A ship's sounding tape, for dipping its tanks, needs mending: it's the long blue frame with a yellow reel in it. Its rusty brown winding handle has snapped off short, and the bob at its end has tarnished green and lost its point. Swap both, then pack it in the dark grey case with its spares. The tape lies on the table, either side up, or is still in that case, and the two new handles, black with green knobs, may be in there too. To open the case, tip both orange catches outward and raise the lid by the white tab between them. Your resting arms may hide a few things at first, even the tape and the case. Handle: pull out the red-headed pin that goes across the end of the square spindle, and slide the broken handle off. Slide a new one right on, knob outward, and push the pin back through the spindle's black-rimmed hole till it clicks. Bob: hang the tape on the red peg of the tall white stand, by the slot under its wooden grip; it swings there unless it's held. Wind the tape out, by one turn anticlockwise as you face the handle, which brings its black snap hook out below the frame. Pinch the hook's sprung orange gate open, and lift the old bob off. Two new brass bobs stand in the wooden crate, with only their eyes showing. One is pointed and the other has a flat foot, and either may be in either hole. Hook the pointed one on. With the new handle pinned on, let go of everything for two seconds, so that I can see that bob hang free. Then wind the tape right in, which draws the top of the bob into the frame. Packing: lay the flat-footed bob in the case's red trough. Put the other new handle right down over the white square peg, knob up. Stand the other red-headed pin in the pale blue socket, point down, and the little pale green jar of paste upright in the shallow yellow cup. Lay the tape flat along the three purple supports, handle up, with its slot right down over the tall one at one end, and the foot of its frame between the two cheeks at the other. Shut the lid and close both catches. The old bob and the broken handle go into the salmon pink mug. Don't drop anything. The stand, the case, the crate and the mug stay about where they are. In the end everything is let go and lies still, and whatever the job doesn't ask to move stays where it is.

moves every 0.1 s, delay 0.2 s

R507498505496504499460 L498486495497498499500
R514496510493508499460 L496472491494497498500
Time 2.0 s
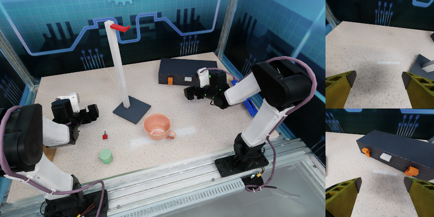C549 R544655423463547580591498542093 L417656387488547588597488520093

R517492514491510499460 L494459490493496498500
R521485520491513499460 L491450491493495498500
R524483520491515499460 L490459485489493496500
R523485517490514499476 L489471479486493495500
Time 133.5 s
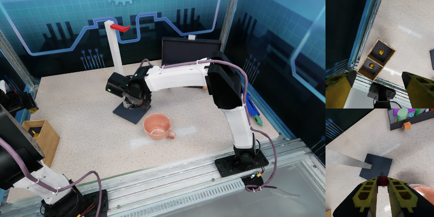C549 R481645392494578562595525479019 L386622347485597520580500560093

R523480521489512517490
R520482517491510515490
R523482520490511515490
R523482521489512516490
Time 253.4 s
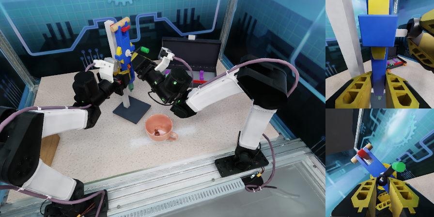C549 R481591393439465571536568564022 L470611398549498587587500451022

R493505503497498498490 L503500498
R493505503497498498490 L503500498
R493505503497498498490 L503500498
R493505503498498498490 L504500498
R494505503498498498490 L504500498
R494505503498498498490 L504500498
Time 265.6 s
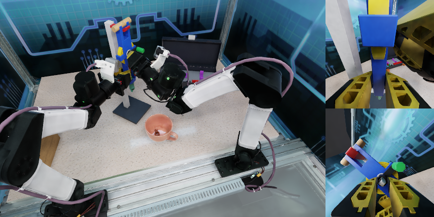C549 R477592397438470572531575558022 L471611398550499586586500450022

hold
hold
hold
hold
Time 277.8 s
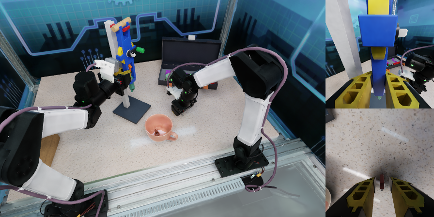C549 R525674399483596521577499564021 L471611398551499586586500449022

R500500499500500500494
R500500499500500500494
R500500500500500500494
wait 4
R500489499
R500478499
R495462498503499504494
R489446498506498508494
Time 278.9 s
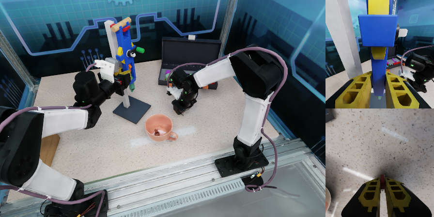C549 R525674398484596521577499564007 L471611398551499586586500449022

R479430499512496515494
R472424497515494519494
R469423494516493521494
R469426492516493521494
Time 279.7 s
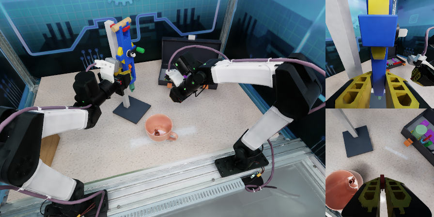C549 R515642394457581539570502572007 L471611398551499586586500449022

R466415497519494527494
R473430500515496522494
R472424500517496524494
R471416500518495525494
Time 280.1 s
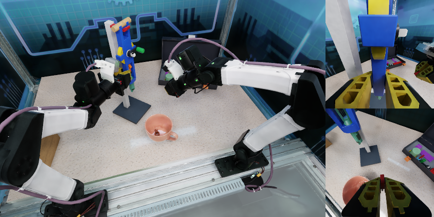C549 R509629392444569545565503576007 L471611398551499586586500449022

R475425499516496522494
R474415499518495525494
R481429500515497521494
R479420497517496523494
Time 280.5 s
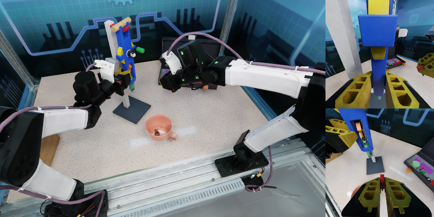C549 R503618391434557549561503579007 L471611398551499586586500449022

R483430498514497520494
R480416496517496524494
R486426498515497521494
R485421496516496522494
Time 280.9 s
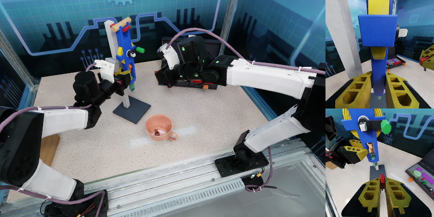C549 R498610391427546551558503581007 L471611398551499586586500449022

R485417495517496523494
R487424494516496521494
R488426494516496520494
R489429495515496519494
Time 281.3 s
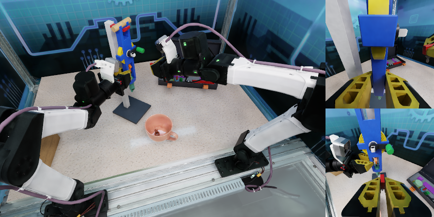C549 R494600390421534552556503583007 L471611398551499586586500449022

R487434497514497517494
R484439500513497516494
R482451503510498513494
R483460504508498510494
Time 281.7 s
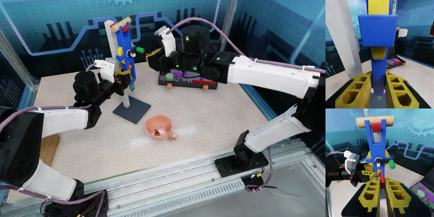C549 R491590390418522552554502584007 L471611398551499586586500449022

R486462503508498509494
R491461501508499510494
R492460500508499510494
R491460501508499510494
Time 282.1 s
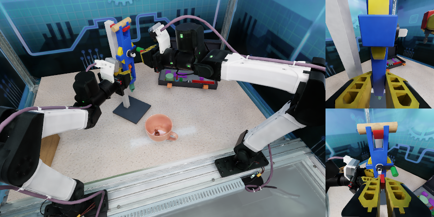C549 R487589392417520552553502585008 L471611398551499586586500449022

R489461502507499509494
R489462503507499509494
R491462501507499509494
R494463499507499509494
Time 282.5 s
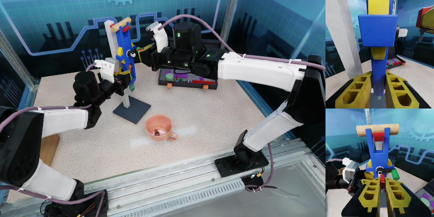C549 R485589393417519552553502585008 L471611398551499586586500449022

R496463498507499509494
R497463498507499509494
R497463498507499509494
R497463498507499509494
R497467498507499508494
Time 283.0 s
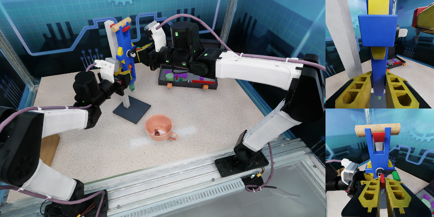C549 R483588394416519552553502585008 L471611398551499586586500449022

R499479499505499505494
R500491499502500502494
hold
hold
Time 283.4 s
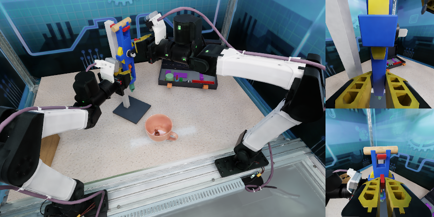C549 R482579393415509552552501585008 L471611398551499586586500449022

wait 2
R496501502500500499494
R492503504500499499494
R492504504
R491508504
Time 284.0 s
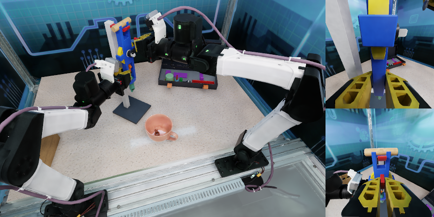C549 R482578393415508552552500585008 L471611398551499586586500449022

R491508504500499498494
R491505504
R491505503
R492506503
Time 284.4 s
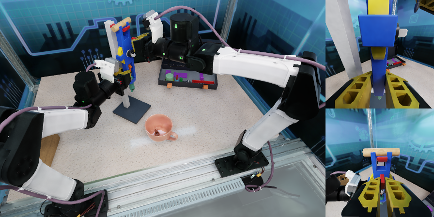C549 R480579395415509552552500585008 L471611398551499586586500449022

R493506502
R494507502
R495506501
R496505501
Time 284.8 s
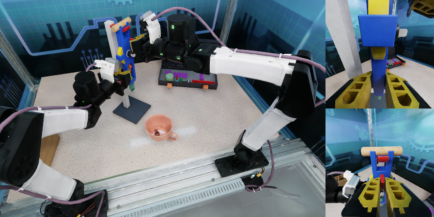C549 R478580396415510552552499586008 L471611398551499586586500449022

R497506500
R497507501
R497507501
R497507501
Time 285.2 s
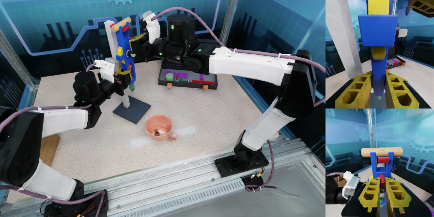C549 R478580396415509552552499586008 L471611398551499586586500449022

R497507500
R498506500
R499504499
R500504499
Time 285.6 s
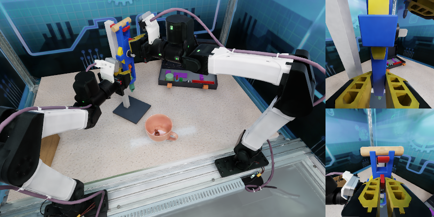C549 R477581396415509552552499586008 L471611398551499586586500449022

R500504499
R500504499
R500504499
R500504499
R500504500
R500504500
R500504500
R500502500
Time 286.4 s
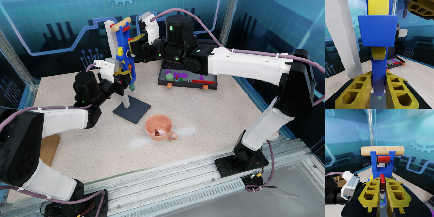C549 R477581396415509551551499586008 L471611398551499586586500449022

hold
hold
hold
R500501500
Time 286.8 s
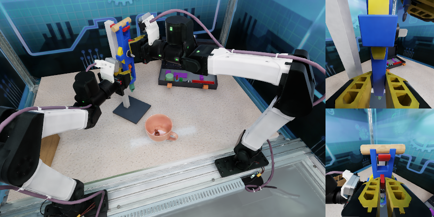C549 R477582396415510551551499586008 L471611398551499586586500449022

R500502501
R499503502
R499504502
R499504503
R499504503
R500502503
R500501503
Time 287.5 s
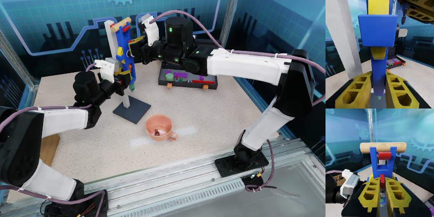C549 R477583396414510551551499586008 L471611398551499586586500449022

R500500503
R500500503
R501501503
R501500503
hold
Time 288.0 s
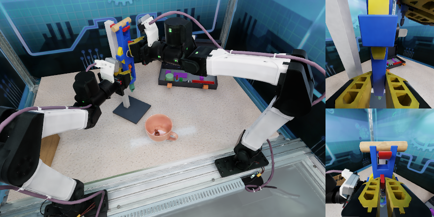C549 R477583396414510551551499586008 L471611398551499586586500449022

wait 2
R501501500
R501503501
R501504501
R501504501
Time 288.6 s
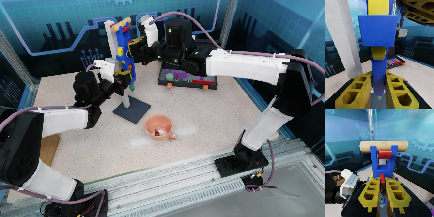C549 R476583396414510550551499586008 L471611398551499586586500449022

R501504502500501500494
R502506502
R502508502
R502510502
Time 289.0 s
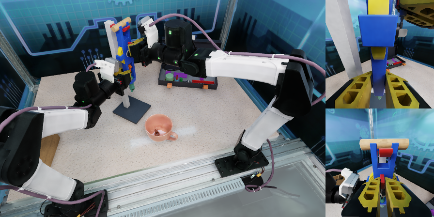C549 R476584396414509550550499586008 L471611398551499586586500449022

R502512502499501497494
R502514502498501496494
R502517502497501496494
R502519503497501496494
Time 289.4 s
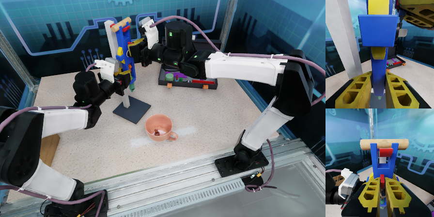C549 R476584396414507550550499586008 L471611398551499586586500449022

R501519503497501495494
R502518502497501495494
R502519502496501494494
R502519503496501494494
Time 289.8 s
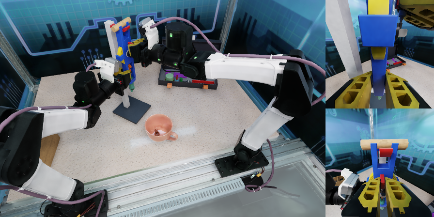C549 R476584396414505550550499586008 L471611398551499586586500449022

R502519503496501494494
R501518502496501494494
R501518502496501494494
R501518502496501495494
R501518502497501495494
R501517502497501495494
R501517502497501495494
R501516502497501495494
R501516502497501495494
R501515502497501495493
R500513501497501496494
hold
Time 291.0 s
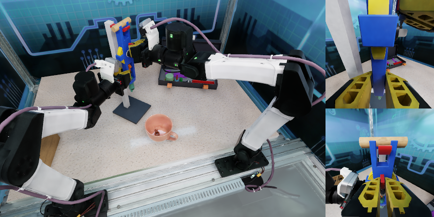C549 R477586396414508551551499586008 L471611398551499586586500449022

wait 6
R499499500500500500514
R499497500500500500512
R499497500500500500510
R499491500
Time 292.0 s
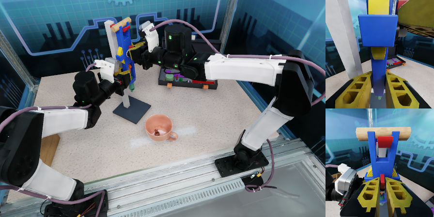C549 R477589396414511551551499586014 L471611398551499586586500449022

R499491500
R499491500
R499491500
R499491500
R499491500
R499491500
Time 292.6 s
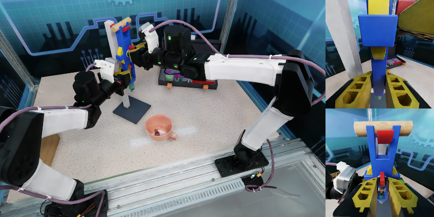C549 R477589396415512551551499586019 L471611398551499586586500449022

R499491500502500503500
R499491500502500503500
R499492500
R499493500
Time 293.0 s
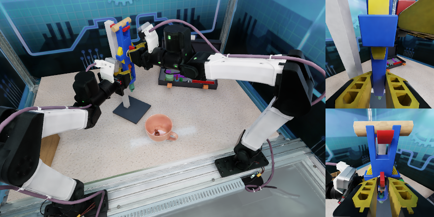C549 R477589396415513551551499586019 L471611398551499586586500449022

R499493500
R499493500
R499493500
R499493501
R500493501
R500493501
R499493500
R499493500
R500493501
R500493501
R504493498
R509493495
R514492492
R518492489
R524492485
R529490483
R530489488502499504500
R530490495502499506500
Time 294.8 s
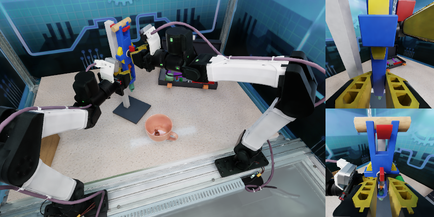C549 R479591395415513551551499586019 L471611398550499586586500450022

R528495502503499506500
R522494503504497508500
R516487499505495510500
R511478494506495511500
